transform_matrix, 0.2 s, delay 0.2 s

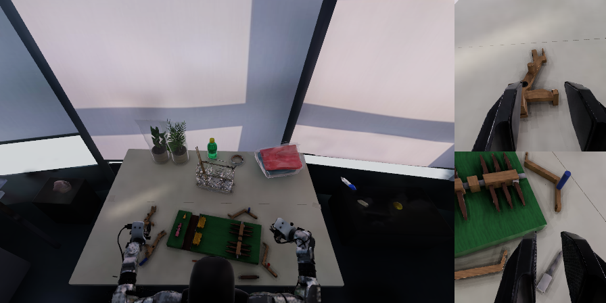R 319 -245 132, 55 58 -61, 82 -52 24, 20. L 347 349 78, 93 4 -36, 2 -100 -7, 36. Camera -104 -17 1073, 69 -1 -73, 2 -100 3
right matrix: 0.176 0.817 0.549 0.319 0.628 -0.523 0.577 -0.245 0.758 0.243 -0.605 0.132; gripper: 0.020
left matrix: 0.361 0.018 0.932 0.347 -0.060 -0.997 0.043 0.349 0.931 -0.071 -0.359 0.078; gripper: 0.036

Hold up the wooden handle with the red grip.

right matrix: 0.175 0.817 0.549 0.319 0.627 -0.523 0.578 -0.245 0.759 0.243 -0.604 0.132; gripper: 0.021
left matrix: 0.359 0.093 0.929 0.337 0.014 -0.995 0.094 0.367 0.933 -0.021 -0.359 0.073; gripper: 0.037
